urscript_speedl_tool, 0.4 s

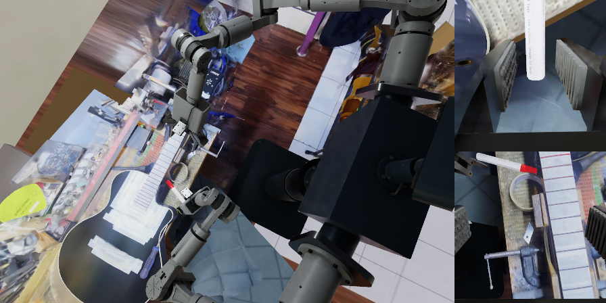R -146 797 166, -27 87 -42, -83 1 56, 81. L -155 983 -39, -35 93 -10, 72 33 61, 30. Base. Camera 1014, 0 99 17, 100 0 0

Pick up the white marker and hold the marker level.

speedl(in_tool([0.008, -0.001, 0.006, 0.00, 0.00, 0.00]), a=5) # right
rq_move(0) # right
speedl(in_tool([-0.003, -0.002, 0.017, 0.01, 0.00, 0.01]), a=5) # left
rq_move(152) # left
set_base([0.000, 0.000, 0.000])
